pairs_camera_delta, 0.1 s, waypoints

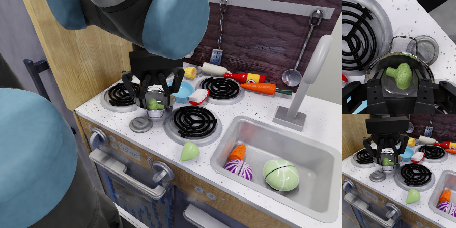R -38 -28 525, 0 76 65, -98 13 -15, 42. Camera 356, -1 -76 -65

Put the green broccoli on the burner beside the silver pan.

position x=+0 y=-1 z=+0 rotation rx=-0.1 ry=+0.6 rz=+0.3 grip=-40
